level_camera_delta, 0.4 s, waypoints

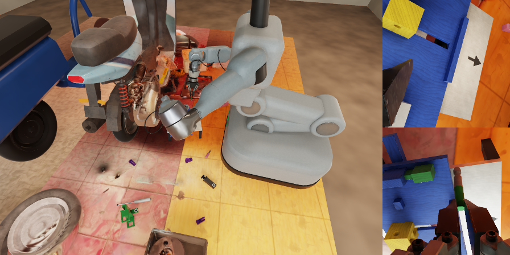R 1 928 1078, -9 96 -27, 100 8 -4, 8. L -57 896 887, 19 74 64, 79 -50 35, 84. Camera 1126, 0 76 65, 100 0 0

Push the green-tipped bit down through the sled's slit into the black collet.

R470507384461512495492 L500500500500500500501
